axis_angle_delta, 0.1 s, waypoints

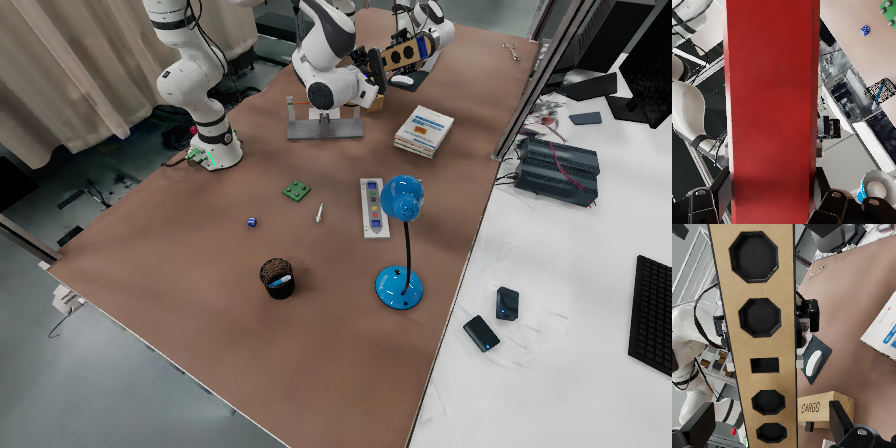R 490 -222 340, 0 97 -25, 49 -22 -84, 89. L 528 -157 358, -27 -96 7, 51 -20 -83, 65. Camera 856 -1152 849, -28 52 -81, 88 47 -1

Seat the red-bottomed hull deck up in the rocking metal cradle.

right position: 0.0 0.0 0.0; rotation: -0.63 0.71 0.31 0.6
left position: 2.1 -0.2 0.2; rotation: -0.50 0.36 0.79 3.1; gripper: 2.5
